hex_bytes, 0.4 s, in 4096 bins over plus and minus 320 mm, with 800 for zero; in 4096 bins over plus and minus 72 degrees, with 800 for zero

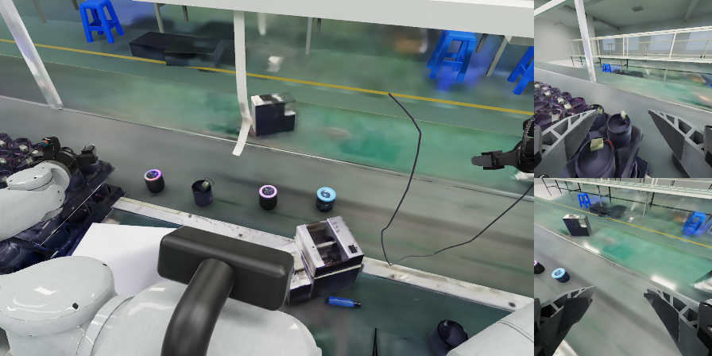R 537 489 593, -17 64 75, 97 0 23, 78. L -544 554 719, -20 24 95, 98 0 21, 78. Camera 774, 0 68 73, 100 0 0

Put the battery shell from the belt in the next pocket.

800800800800800800007645CCC7FE74565E855000
